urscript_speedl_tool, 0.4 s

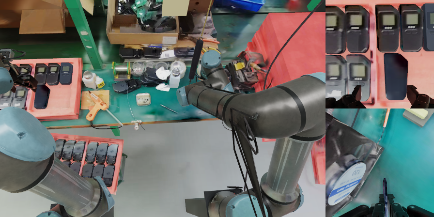R 289 1017 563, 19 97 17, -73 26 -63, 9. L -539 869 428, 0 100 0, 100 0 6, 80. Camera 1035, 5 92 38, 100 -5 0

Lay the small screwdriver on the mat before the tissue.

speedl(in_tool([0.044, 0.018, -0.033, 0.00, 0.02, 0.06]), a=5) # right
rq_move(254) # right
speedl(in_tool([0.000, 0.000, 0.000, 0.00, 0.00, 0.00]), a=5) # left
rq_move(22) # left
